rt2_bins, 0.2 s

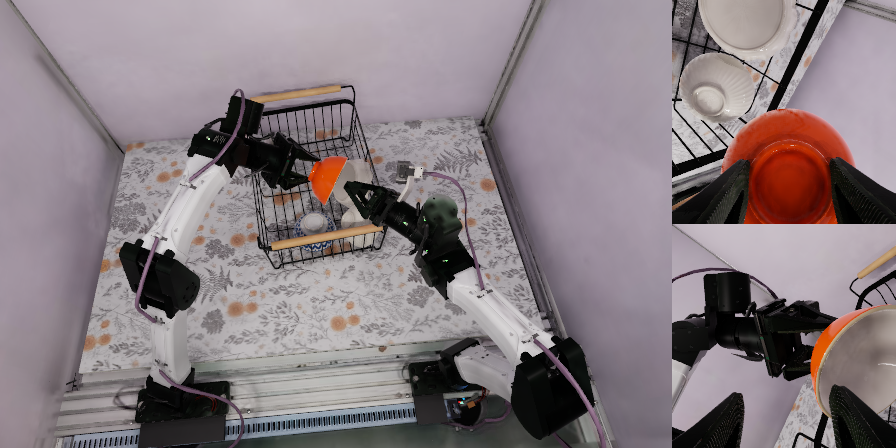R 320 -105 329, 67 74 4, 47 -37 -80, 47. L 421 -15 273, 14 -78 -61, 49 -48 73, 47. Camera -128 -38 1000, 48 -3 -87, -9 -100 -2

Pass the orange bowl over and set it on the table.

0 128 128 128 128 128 128 131 128 128 130 127 128 129 253
